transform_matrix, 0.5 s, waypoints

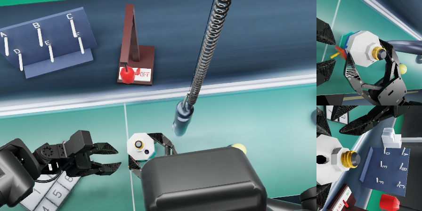R 276 92 142, 72 60 -35, 66 -74 8, 80. L 237 158 146, 5 -70 -71, -97 -22 15, 31. Camera 69 50 1217, 29 -3 -96, -11 -99 0
right matrix: 0.209 0.662 0.720 0.276 0.290 -0.745 0.601 0.092 0.934 0.084 -0.348 0.142; gripper: 0.080
left matrix: 0.256 -0.965 0.050 0.237 -0.680 -0.217 -0.701 0.158 0.687 0.145 -0.712 0.146; gripper: 0.031

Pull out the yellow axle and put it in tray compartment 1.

right matrix: 0.273 0.645 0.714 0.291 0.227 -0.764 0.603 0.102 0.935 -0.003 -0.356 0.126; gripper: 0.066
left matrix: 0.417 -0.858 0.301 0.217 -0.627 -0.511 -0.588 0.168 0.658 0.057 -0.751 0.110; gripper: 0.030
